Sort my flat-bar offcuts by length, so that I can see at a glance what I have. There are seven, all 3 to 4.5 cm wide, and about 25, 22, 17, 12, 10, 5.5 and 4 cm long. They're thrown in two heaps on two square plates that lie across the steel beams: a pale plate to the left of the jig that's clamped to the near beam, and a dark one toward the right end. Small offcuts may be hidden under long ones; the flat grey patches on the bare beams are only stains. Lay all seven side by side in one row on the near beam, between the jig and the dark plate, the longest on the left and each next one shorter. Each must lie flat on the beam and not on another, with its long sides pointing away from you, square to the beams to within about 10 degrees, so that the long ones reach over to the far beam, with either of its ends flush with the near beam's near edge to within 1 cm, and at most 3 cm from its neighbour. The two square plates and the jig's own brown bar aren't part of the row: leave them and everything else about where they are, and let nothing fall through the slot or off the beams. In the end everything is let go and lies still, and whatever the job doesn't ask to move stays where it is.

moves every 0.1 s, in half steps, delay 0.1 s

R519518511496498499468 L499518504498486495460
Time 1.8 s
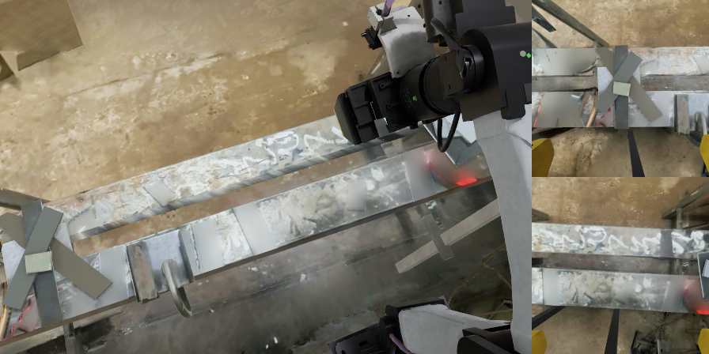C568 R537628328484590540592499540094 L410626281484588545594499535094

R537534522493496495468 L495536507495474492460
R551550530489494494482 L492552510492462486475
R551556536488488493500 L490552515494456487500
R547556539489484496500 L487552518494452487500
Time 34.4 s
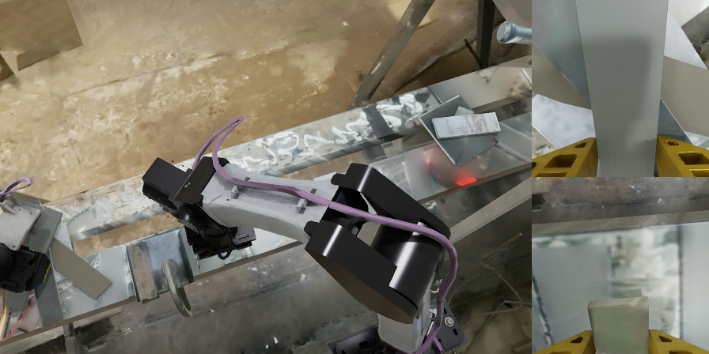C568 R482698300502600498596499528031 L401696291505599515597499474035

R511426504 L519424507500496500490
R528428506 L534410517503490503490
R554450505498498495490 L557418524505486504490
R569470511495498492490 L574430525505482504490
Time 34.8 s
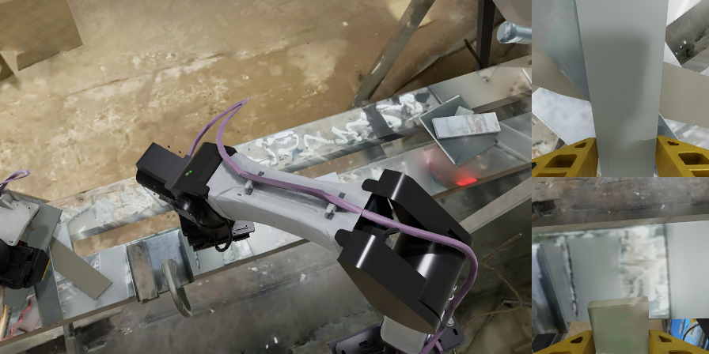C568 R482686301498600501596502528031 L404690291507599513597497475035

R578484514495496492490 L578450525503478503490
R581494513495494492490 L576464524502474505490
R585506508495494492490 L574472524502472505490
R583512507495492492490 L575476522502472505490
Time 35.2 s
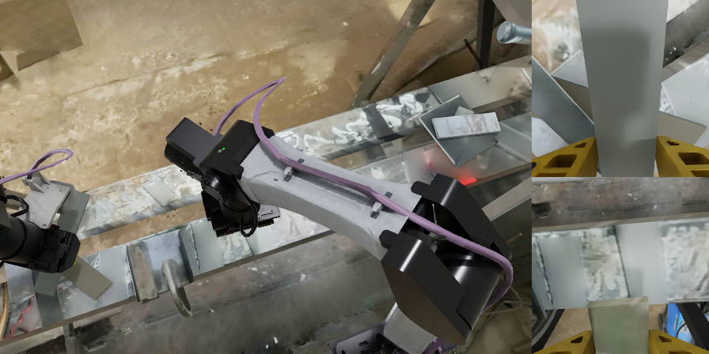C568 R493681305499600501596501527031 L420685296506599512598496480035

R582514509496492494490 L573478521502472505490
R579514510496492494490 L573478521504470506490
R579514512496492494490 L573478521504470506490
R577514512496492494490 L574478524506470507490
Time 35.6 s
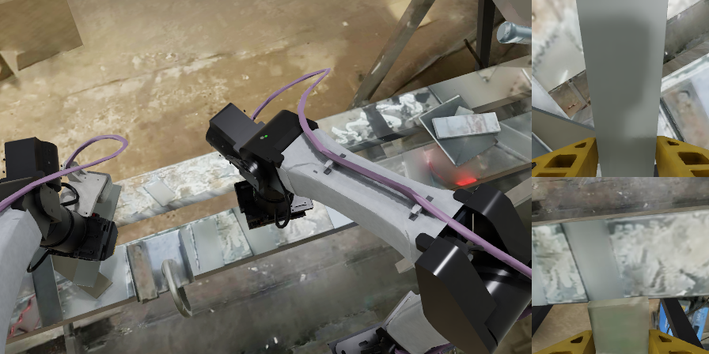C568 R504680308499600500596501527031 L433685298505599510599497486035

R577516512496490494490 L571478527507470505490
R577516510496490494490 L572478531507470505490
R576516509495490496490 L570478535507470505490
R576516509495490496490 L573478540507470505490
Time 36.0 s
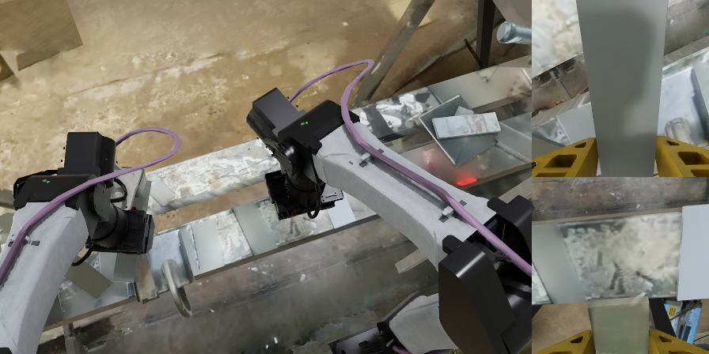C568 R515680312499600500596500527031 L447685300504599510600497495035

R576516509495490496490 L573484540505470504490
R574514508495490496490 L574486536504470506490
R574514508495488496490 L572486536504470506490
R574516507495488496490 L572484536504472506490
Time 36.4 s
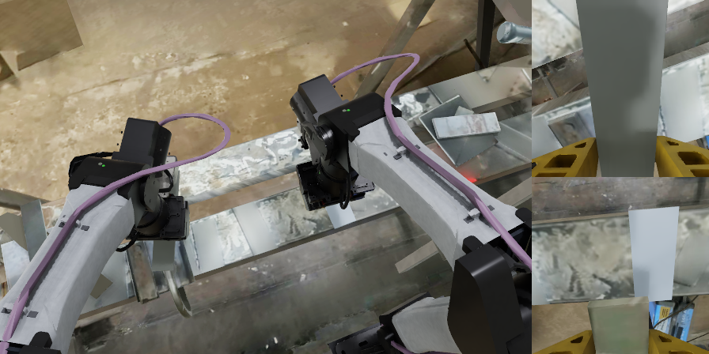C568 R527680316499600501596500527031 L463685305502600509600497504035

R574516507493488495490 L572484536504472506490
R573516506493488495490 L572484536504472506490
R572518508495488496490 L575484534504472506490
R572518508494488498490 L574486532504472506490
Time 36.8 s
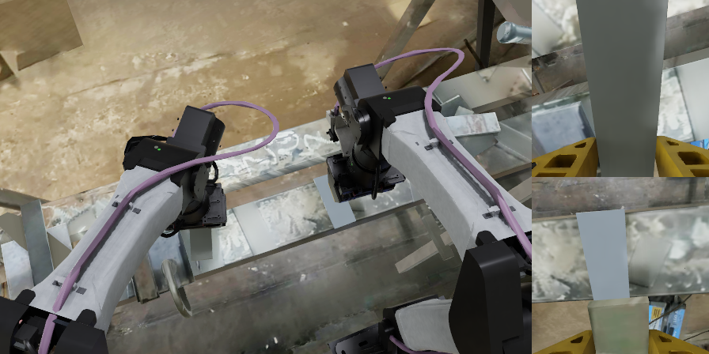C568 R537680319500600501596500528031 L475684309501600508599498511035

R572522508494490498490 L574488532504472506490
R569526509494490498490 L572490529504472506490
R564534511494488498490 L570498529504472506490
R563542513493488497490 L570502529504474506490
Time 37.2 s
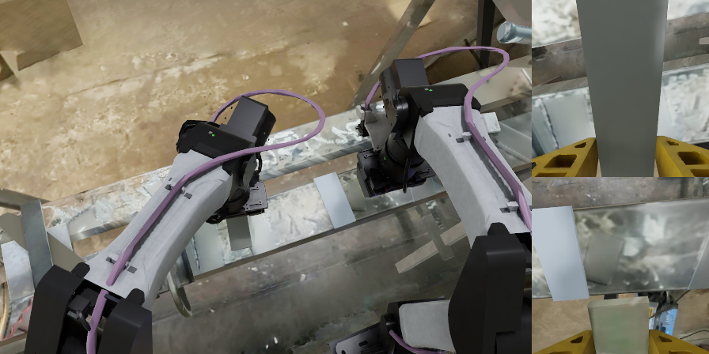C568 R549680321500600501596500528031 L489685313501600508598497520035

R541540509493488497490 L544500521504478508490
R533548508494490498490 L532510518504480508490
R528550506496490499490 L522516515504480508490
R526556503494492500490 L523518519505482508490
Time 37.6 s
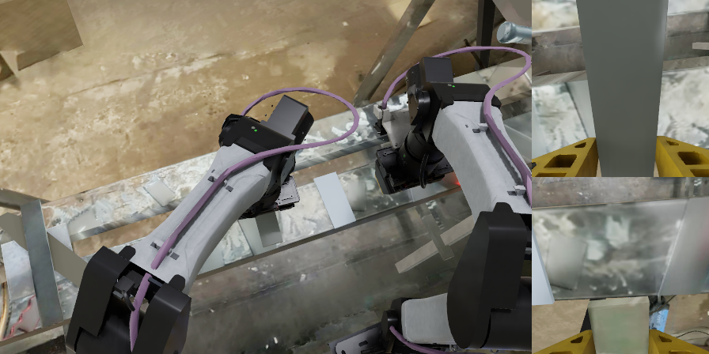C568 R556683323501600501595498530031 L499688315500600507596498527035

R520560499494496500490 L514522520508486507490
R510558497494496500490 L507518515509490505490
R502554494494496500490 L501514515509492504490
R502550494494496500490 L496514516509494505490
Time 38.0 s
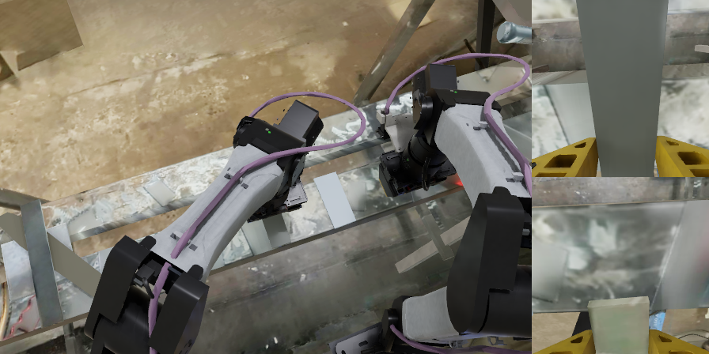C568 R559689324501600501595498532031 L501693315499600505595500532035

R502546494494498500490 L493516512509494505490
R503544493494498500490 L494518511508496507490
R504544491494498500490 L492518510506496507490
R502546488494498500490 L493516512506496507490
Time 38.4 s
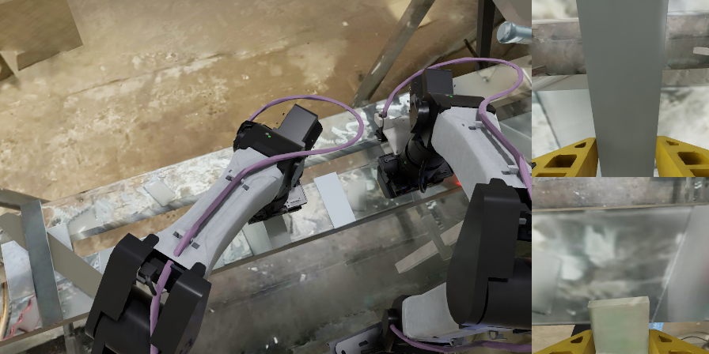C568 R559692325502600501595498532031 L501695316499600506595499532035

R502542488493498502490 L495514513509496505490
R502536488493498502490 L494510511506496507490
R502530490493498502490 L492506510506496507490
R502528488491500501490 L494500511506496507490
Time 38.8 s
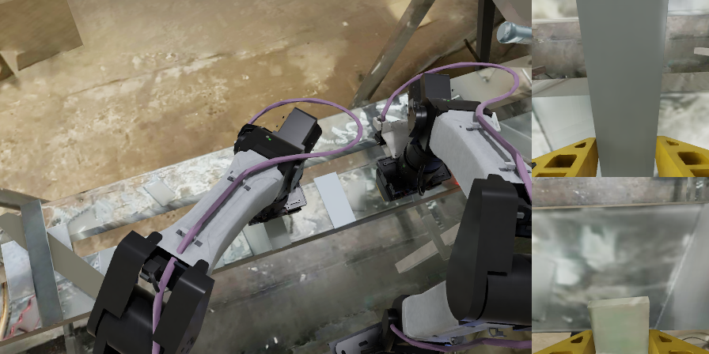C568 R559694324502600501594498533031 L501697316499600506595499532035

R501528485491500501490 L494498511508496507490
R501528485491500501490 L494498511506496507490
R501526485491500501490 L494498511506496507490
R501526485491500501490 L494498511506496507490
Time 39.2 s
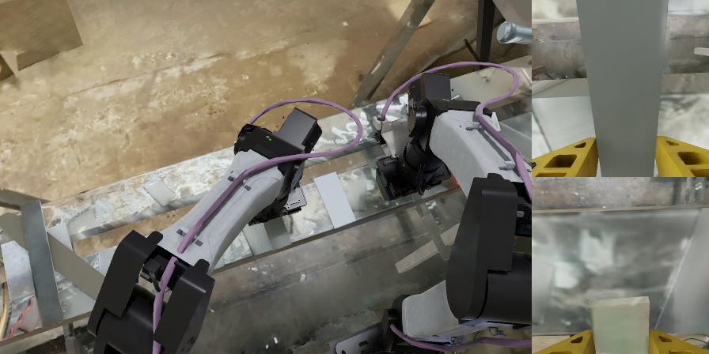C568 R559694325502600502594498533031 L501698316499600506595499532035

R501526485491500501490 L494498511506496507490
R501526485491500501490 L494498511506496507490
R501526485491500501490 L494496511507498505490
R500522487493500502490 L497496507505498504490
R501514492 L500494506
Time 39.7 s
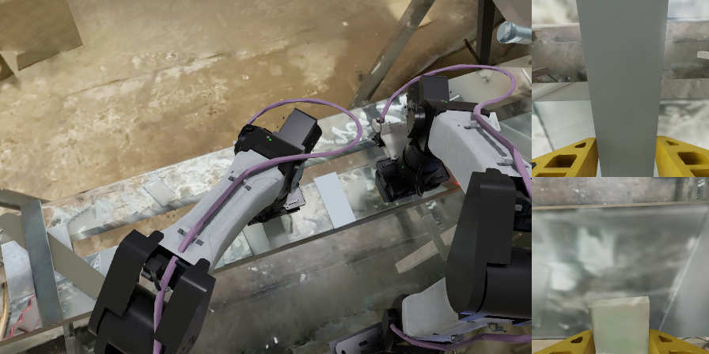C568 R559696324501600499594499533031 L500698316497600507594501534035

R501504498 L502496505
L502496505
L503496503
L502494505
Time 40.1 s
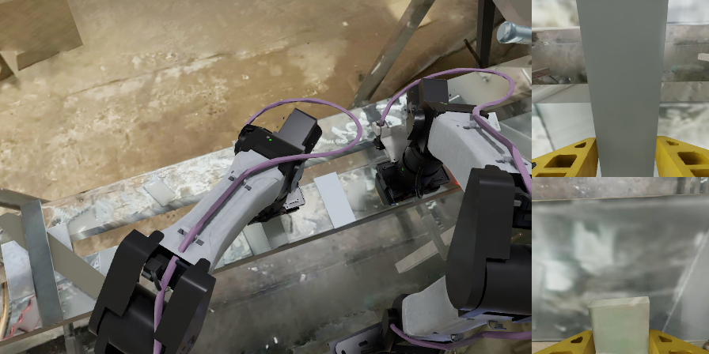C568 R559697323501600499595499533031 L500698316496600507594501534035

L503494503
L503494503
L504494506
L502494505
L502494505
L504494506
L504494506
L504494506
L504494506
L504492506
L504492506
R503504499 L504494506
R505506498 L504496508
R503508497 L504498508
R502510501 L504502508
R499510502 L504504508
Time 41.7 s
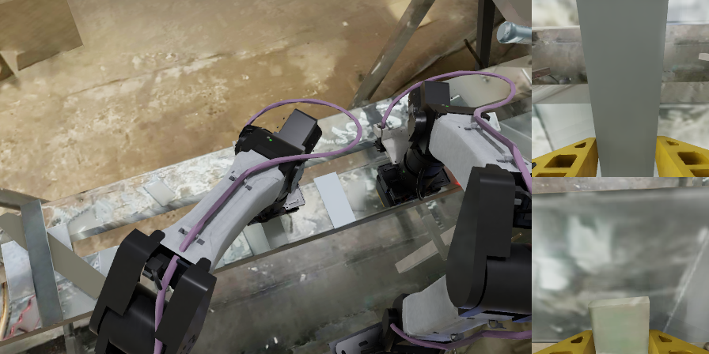C568 R559698323501600498595500533031 L500699316496600507594502534035

R500510504 L504504508
R499510502 L502506505
R500512504 L502508505
R499512502 L502512505
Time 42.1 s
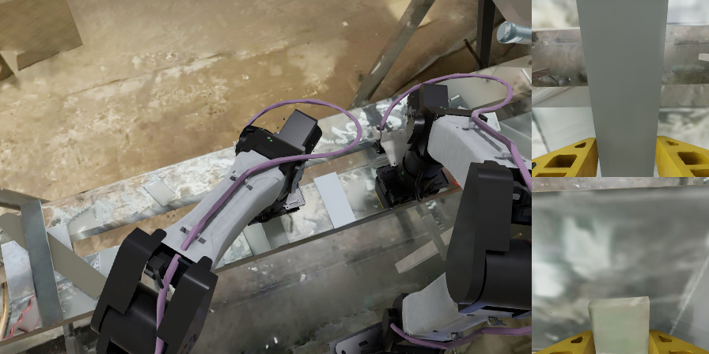C568 R559700323501600498595500533031 L500699317496600507594502534035

R500500500 L500500500500500500490
R500500500
R500498500
R499496502
R501494503
R501492503
R501492503
R501492503 L500504500
R501492503 L500506500
R501492503502500501514 L500506500500500500514
R501492503502500501511 L500506500500500500511
R499494502502500501510 L500506500500500500510
R500494504 L499506497
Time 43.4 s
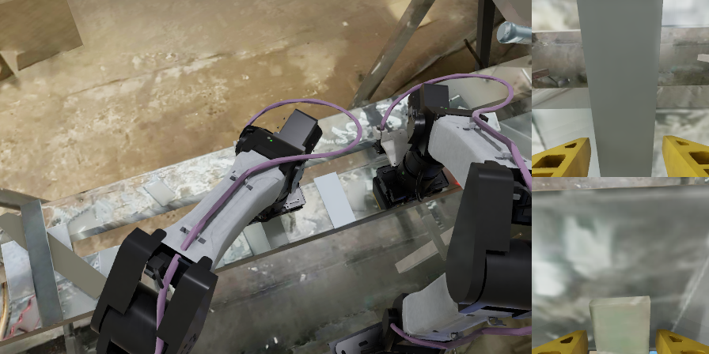C568 R560700323500600498594501533041 L500699317496600508594501534046

R499494504 L498506495
R499494504 L498506495
R499464504 L498478495
R499434504 L498448495
R504422508503514499519 L485426494497500501505
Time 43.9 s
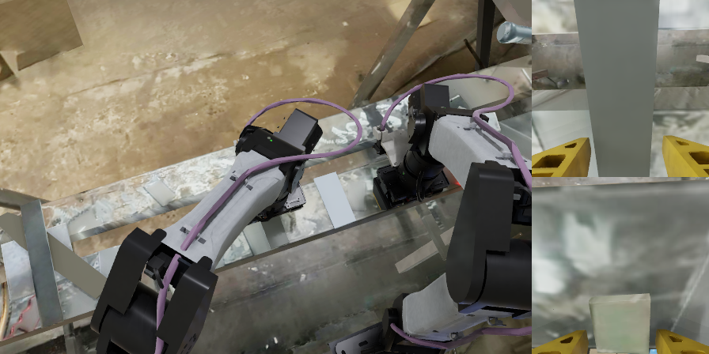C568 R560699322500600497595501533041 L501699317496600508594501534046

R506422513505528498519 L474410490498500499505
R512438509501540498511 L448418478
R515450506498546499500 L428418475
R521454512498550499500 L413428476499502497500
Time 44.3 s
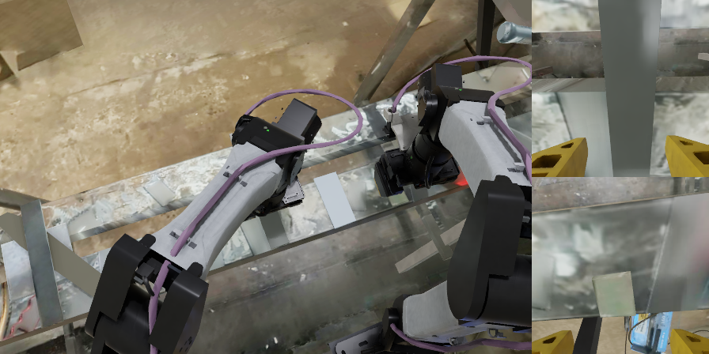C568 R561689325500600499597500523060 L498691317495600507594502535050

R525458520498552499500 L408446472
R527466525498552499500 L411466469494506498500
R529476526498552499500 L416476467495508496500
R529484526496552500500 L421478471498508495500
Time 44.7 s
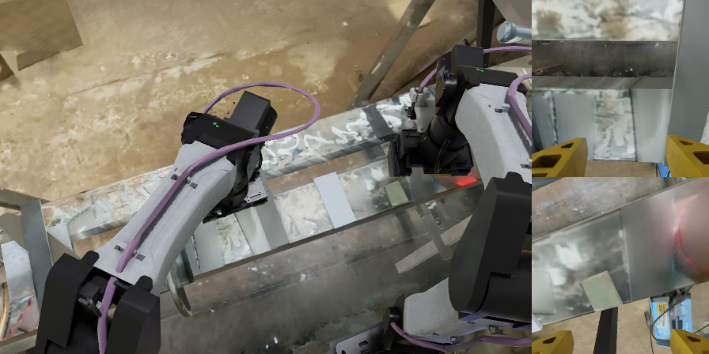C568 R565683329500600500600500496060 L481686313494600504593504537050

R530484528497552501500 L424476476501508492500
R530486533498550499500 L426474481504508491500
R530488533498550499500 L425474483505510491500
R530492533498550499500 L426476481505510493500
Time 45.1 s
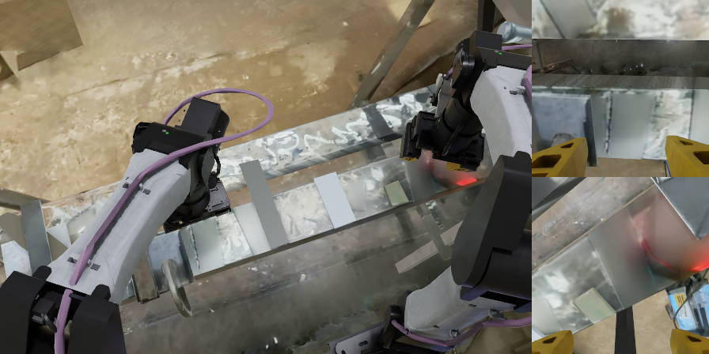C568 R570681333500600499597500475060 L469685309494600502593504537050

R532494533498552499500 L426478481503510493500
R534496534498552499500 L426480481503510493500
R534496534501552498500 L424480480503510493500
R534496534501552498500 L426480476503510493500
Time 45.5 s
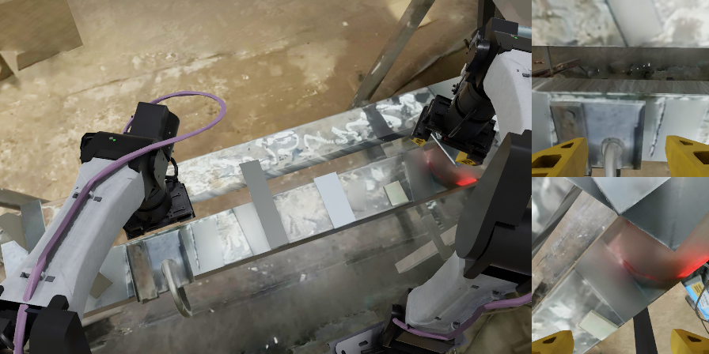C568 R575681338500600498588500453060 L456685306495600501593504537050

R532496533501552498500 L427480477505510493500
R533496536499552497500 L427480477505510493500
R533496536498552499500 L427482479505510493500
R534498534498552499500 L427478479505512493500
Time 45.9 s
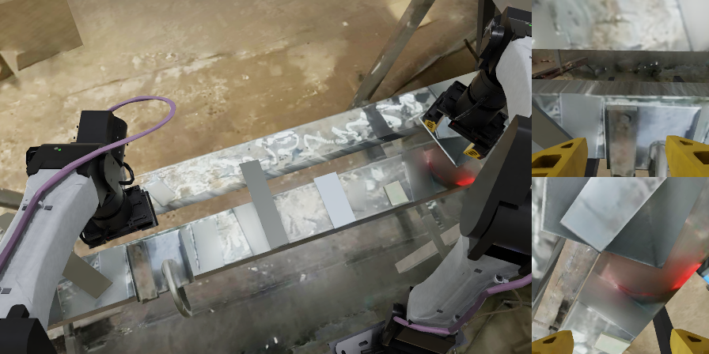C568 R580681344500600499575500434060 L442684302496600500593503538050

R535498532498552499500 L427474479505512493500
R535498532498552499500 L429470478504512495500
R535498532498552499500 L431470474502512494500
R533498532498552499500 L431468474502512494500
